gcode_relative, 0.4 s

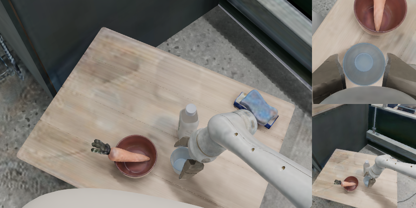R 466 -40 103, -10 43 -90, 97 23 0, 75. Camera 105 -13 1272, 42 6 -90, 13 -99 0

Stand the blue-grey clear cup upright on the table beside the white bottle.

G91 G1 X0.5 Y-0.4 Z-9.2 A0.0 B0.0 C0.0 S34.7
